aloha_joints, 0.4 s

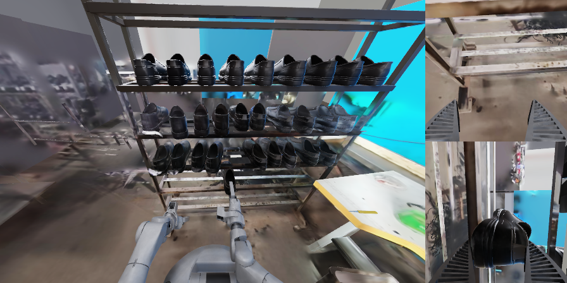R joints -55 -9 -44 -69 -61 -37 -30, 554 -98 -146, 99 -2 -16, 16 1 99, 91. L joints 68 1 0 -103 0 54 0, 438 234 -281, 52 0 -86, -1 -100 -1, 119. Base. Camera 44 25 559, 84 0 -54, 0 -100 1
[1.184, 0.012, -0.001, -1.792, 0.001, 0.935, -0.007, 0.99, -0.967, -0.159, -0.762, -1.204, -1.066, -0.642, -0.531, 0.76, 0.000, 0.000, 0.000]

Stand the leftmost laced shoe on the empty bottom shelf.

[1.184, 0.012, -0.001, -1.792, 0.001, 0.935, -0.007, 0.99, -0.954, -0.149, -0.761, -1.178, -1.060, -0.633, -0.539, 0.42, 0.000, 0.000, 0.000]
